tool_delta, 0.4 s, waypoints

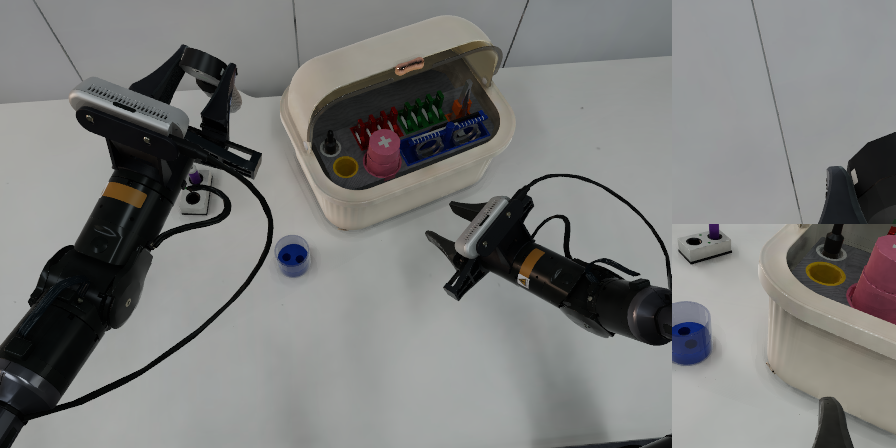R 153 720 350, -63 45 64, 65 -16 75, 47. L -123 426 368, 33 -12 94, 94 17 -31, 40. Camera 896, 0 90 44, 100 0 0

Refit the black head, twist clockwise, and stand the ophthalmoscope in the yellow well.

R556536430473494521492 L417570561487469488490
